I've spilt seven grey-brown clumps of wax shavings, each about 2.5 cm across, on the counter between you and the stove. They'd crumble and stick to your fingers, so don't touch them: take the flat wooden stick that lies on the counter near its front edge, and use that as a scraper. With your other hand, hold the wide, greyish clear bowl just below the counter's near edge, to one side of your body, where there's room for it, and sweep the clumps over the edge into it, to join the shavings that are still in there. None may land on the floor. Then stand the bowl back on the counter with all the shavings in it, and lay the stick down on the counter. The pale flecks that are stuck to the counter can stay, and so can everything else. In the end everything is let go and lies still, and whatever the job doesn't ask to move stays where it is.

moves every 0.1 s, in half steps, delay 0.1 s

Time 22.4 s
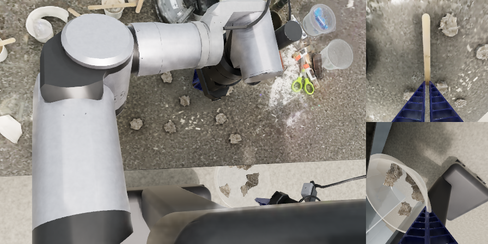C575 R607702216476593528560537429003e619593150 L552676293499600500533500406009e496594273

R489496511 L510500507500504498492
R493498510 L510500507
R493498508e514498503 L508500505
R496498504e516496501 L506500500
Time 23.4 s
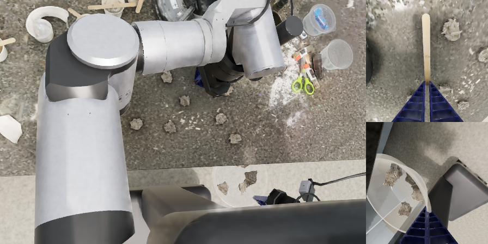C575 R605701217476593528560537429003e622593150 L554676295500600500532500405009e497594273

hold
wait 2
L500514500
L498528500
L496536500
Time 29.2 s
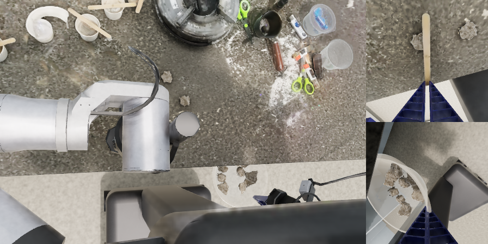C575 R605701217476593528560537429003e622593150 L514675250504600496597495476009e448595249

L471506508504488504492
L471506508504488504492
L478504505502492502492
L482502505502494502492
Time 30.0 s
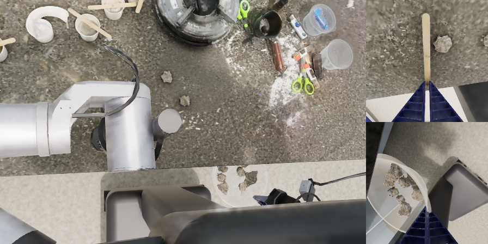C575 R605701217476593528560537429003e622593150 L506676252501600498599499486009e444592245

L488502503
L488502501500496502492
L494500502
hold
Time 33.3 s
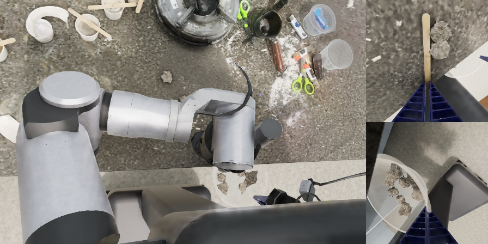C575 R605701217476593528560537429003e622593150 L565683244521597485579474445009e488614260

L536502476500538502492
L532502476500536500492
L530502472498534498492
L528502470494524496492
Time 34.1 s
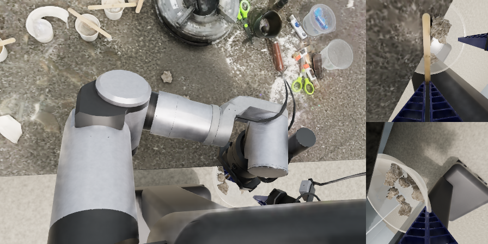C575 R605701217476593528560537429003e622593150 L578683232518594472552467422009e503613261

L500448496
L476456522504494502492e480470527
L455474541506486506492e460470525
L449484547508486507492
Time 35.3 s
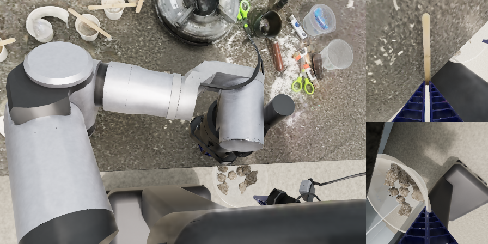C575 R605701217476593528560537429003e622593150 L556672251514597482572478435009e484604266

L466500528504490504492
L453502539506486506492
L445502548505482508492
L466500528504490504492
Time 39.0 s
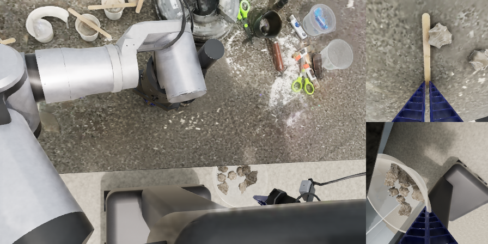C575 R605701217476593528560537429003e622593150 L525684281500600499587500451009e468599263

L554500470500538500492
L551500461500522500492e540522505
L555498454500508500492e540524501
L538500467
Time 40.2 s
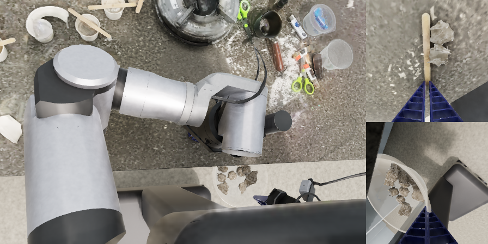C575 R605701217476593528560537429003e622593150 L553684259499600499575500434009e491606267

L536500468
L532500474498514498492
L540500467496524496492e540486509
L545500457491530489492e532486508
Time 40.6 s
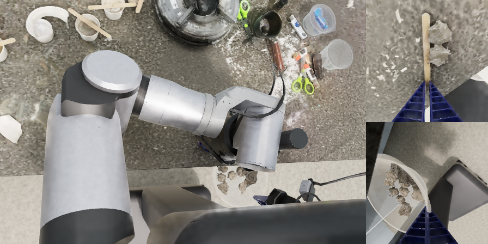C575 R605701217476593528560537429003e622593150 L561683252501600498570498429009e499607266

L536500464487530489492
L531500462483526489492
L531498462483524489492
L525500464485516491492
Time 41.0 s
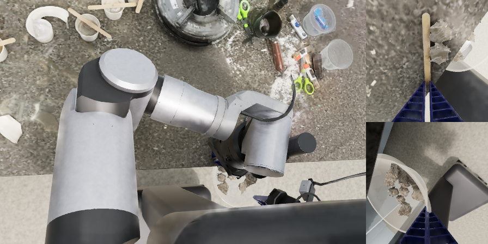C575 R605701217476593528560537429003e622593150 L568683244507599487552485416009e503606267

L525500464485508491492
L521500463486502493492
L519500463488500493492
L519500463488500493492
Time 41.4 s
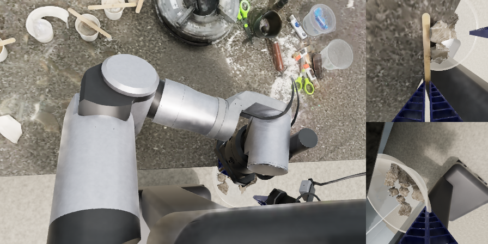C575 R605701217476593528560537429003e622593150 L573683237512597477546474415009e504608265

L519498463488500493492
L512484477492500497492
L505470492
L504460500
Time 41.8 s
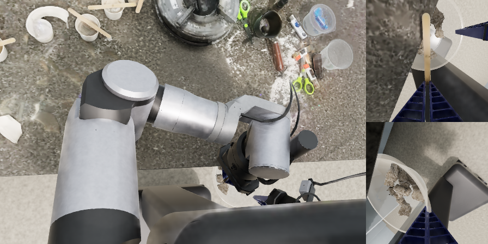C575 R605701217476593528560537429003e622593150 L575681231515595471546467417009e504609264

L502456500
L500474500e499480514
L500492502e497486510
hold
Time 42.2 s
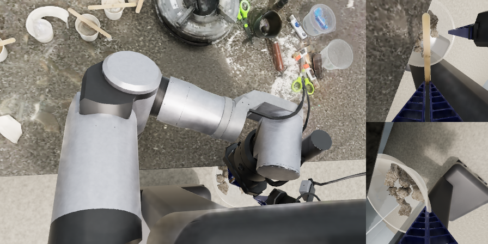C575 R605701217476593528560537429003e622592150 L576675231515594471545467417009e505606266

hold
hold
R519500483 L482498505502500500492
R538500467500498500499 L467496510504502500492
R554504450498496498499 L449494515506504502492
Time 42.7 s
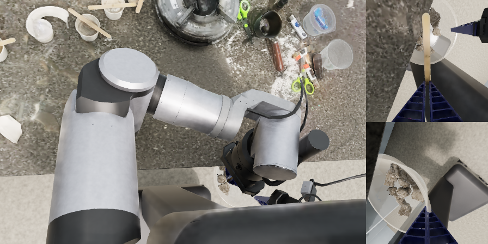C575 R607701216475592529560538430003e625590150 L574675232515595472545468417009e502605267

R554504450 L439494518508506503492
R554504450498496500499 L433494519508506503492
R554504450 L433492519508506503492
R534504468 L459496511506504502492
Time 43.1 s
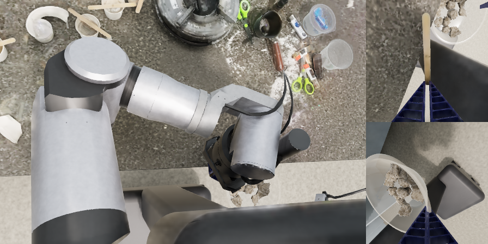C575 R617701207474592528562538432003e635582151 L561673236512596476543473414009e493602269

R534486474498496498499 L459496511506504502492
R546468477500492500499 L443494516506506502492
R537478480500494498499 L459498513504504502492
R526468496500494498499 L467498510504502500492
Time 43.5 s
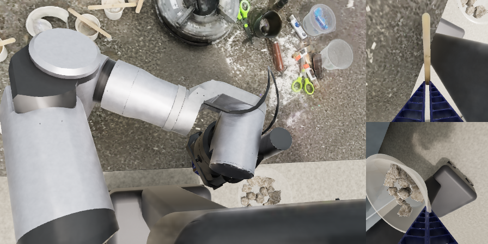C575 R625698202473592527565538434003e642574154 L551672239510597479541477412009e484599269

R524446506500490500499 L457498513506504500492
R526444508500488498499 L455498513506504502492
R524444506498490500499 L457500511506504502492e461500487
R526438508498490500499 L451502513506504502492e455498483
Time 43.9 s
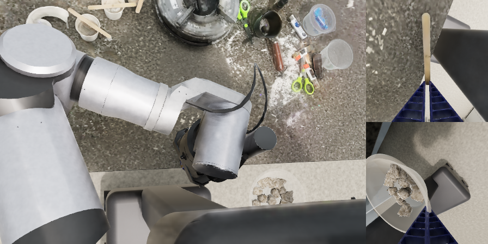C575 R630688203472593525569538438003e646564156 L542672241508598483539481410009e477597268

R526444508500490498499e502452506 L455500509504502500492
R523444510500488500499e498458506 L457500513506504500492
R525438516500488500499 L453502513506504502492
R525444518500490498499 L455504511504504502492
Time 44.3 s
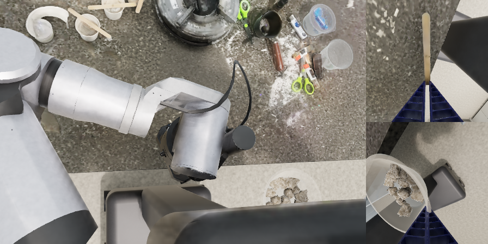C575 R635675205470593523574538444003e648555158 L533672244506599487537485408009e468595265

R518460533500492500499 L457504511504504502492
R514468553500492500499 L455504513506502502492
R512472563500490500499 L455506511506502502492
R504486566500492500499 L455506509504504502492e460494473
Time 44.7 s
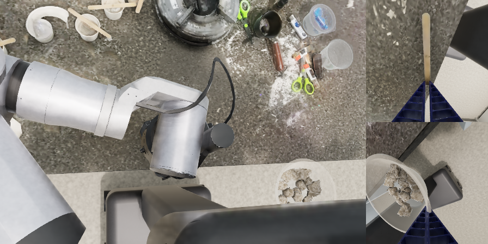C575 R639667213469593521577537448003e652550163 L523673247504599490535490407009e460591262

R501498570e542524535 L457506511504504500492e460494471
R499500574e542530535 L457506513506502500492
R499500550 L473504508
R499502548502494500499 L472504504502502502492
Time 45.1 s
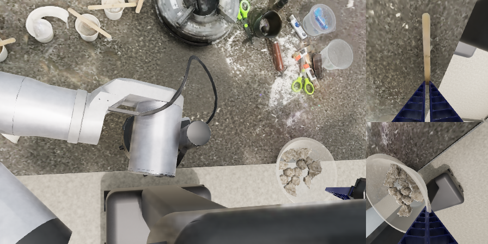C575 R639666227468593520578537450003e661553171 L515674250503600494533493406009e452589257

R498502560 L463506510504504502492
R501502572 L455508511504504502492
R503502548 L472506506
R503502548500496498499 L474506506504500502492
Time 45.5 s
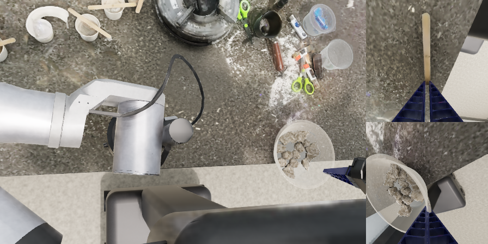C575 R638666239468593520579538451003e668557181 L507675252502600496530495405009e447586253

R500504560 L467508510506502502492
R501504574e528524560 L461510509
R501502548e516520535 L474508506502502500492
R501504542502496500499 L484512505
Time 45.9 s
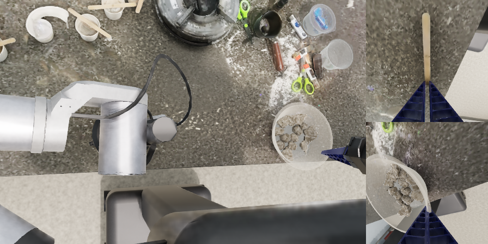C575 R638667251468593519580537453003e673559192 L501677254501600499529498404009e444583249

R501510542 L490514501
R503508546 L490514501
R502506534 L492514501502500502492e497512490
R502506526 L492510501e497512490
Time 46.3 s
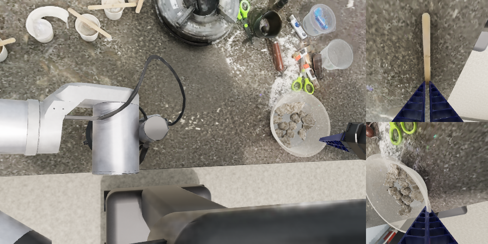C575 R638668259467593519580538454003e676560201 L499680254500600499529499404009e442583248

R503510518 L498510500
R503514512 L500510502
R501514508 L502510502
R501510508 L502510500
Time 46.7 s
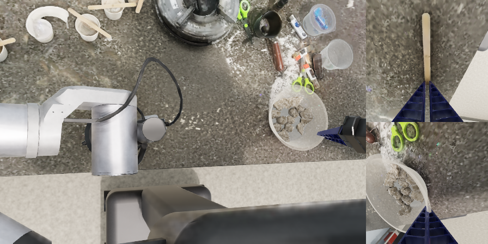C575 R638670263467593519580538454003e676560206 L498681254500600500529500404009e442585246

R501508508 L502508500
R502508506 L502506498
R502510506 L502506500
R502510506 L500508500
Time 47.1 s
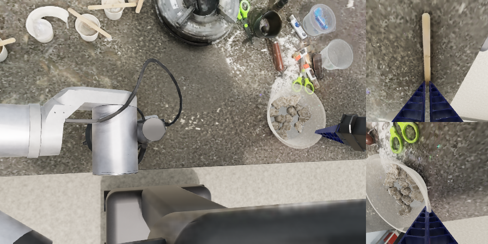C575 R637672264467593519580538454003e677560209 L498683254500600500529500404009e442586247

R504506504e500514498 L500506500
R504504500e500510494
R504502498
R504502496
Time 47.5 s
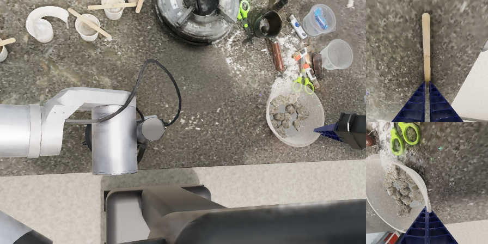C575 R637673265467592519580538454003e677562209 L498683254500600500529500404009e442586246

R504502496
R504502496
R502502498
R502502498
hold
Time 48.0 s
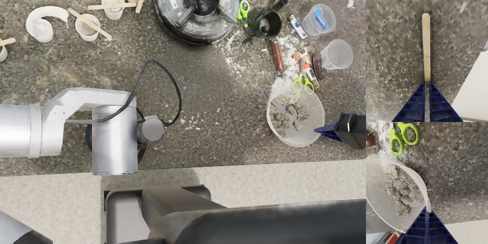C575 R637673265467592519580538454003e677562209 L498684254500600500529500404009e443586246

R502502498498500500514 L500500500500500500515
R502502498498500500513 L500500500500500500515
R498498502500498500509 L500500500500500500511
R498498504
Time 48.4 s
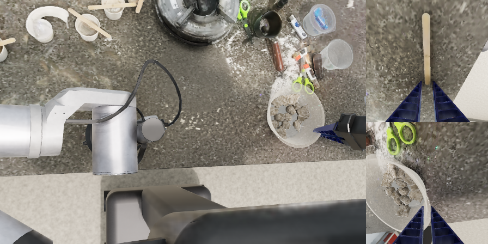C575 R638673264468593518580537454014e677562209 L498684254500600500529500404022e443586246

R498498504
hold
hold
R506482496 L500480500
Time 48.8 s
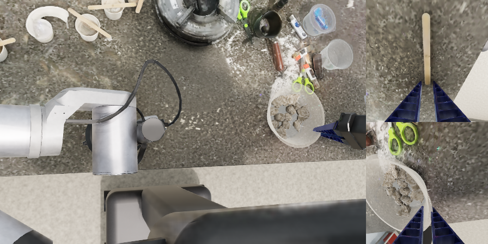C575 R638673265467593518581537454015e677562209 L498684254500600500529500404022e442586246

R513462493 L500460500
R513444493502500500517 L500440504502500500515
R513436493502502500517 L500430502502500500515
R510426497502500500540 L502422504502500498533
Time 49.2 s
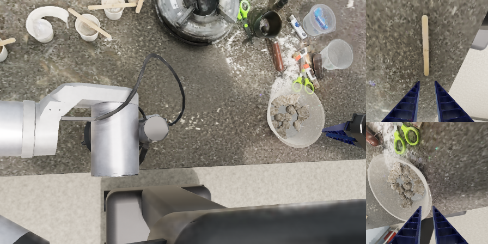C575 R640665263467593518581537454026e676560203 L498675254500600499529499404032e441581247

R506418498500500500532 L502416504500500498526
R504448502502500500519 L500448506502502500514
R500484504e497508488 L499484508e498498496
Le498508496
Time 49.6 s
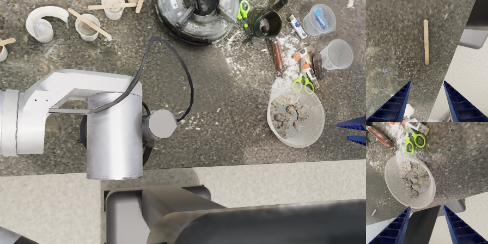C575 R642653263467593519580538454062e674559195 L498663254500600500528500404062e440573246

hold
hold
hold
hold
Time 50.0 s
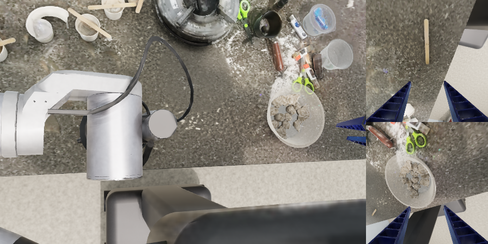C575 R641653263467593519580538454063e674560194 L498663254500600500528500404062e439574246

hold
hold
hold
hold
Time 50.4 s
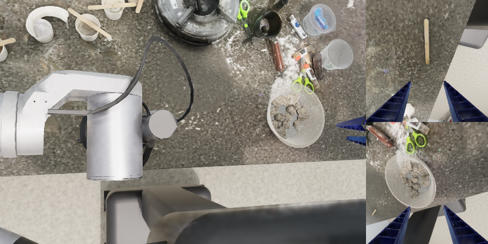C575 R641653263467593519580538454063e674560194 L498663254500600500528500404062e439574246

hold
hold
hold
hold
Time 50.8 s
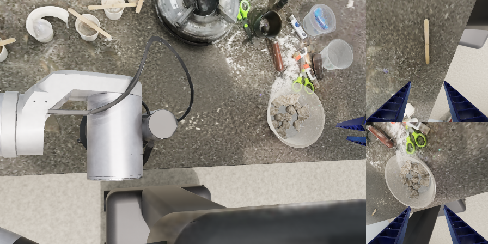C575 R641653263467593519580538454063e674560194 L498663254500600500528500404062e439574246

hold
hold
hold
hold
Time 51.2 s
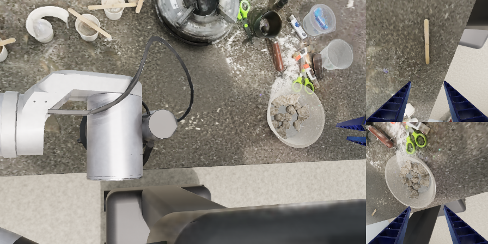C575 R641653263467593519580538454063e674560194 L498663254500600500528500404062e439574246

done
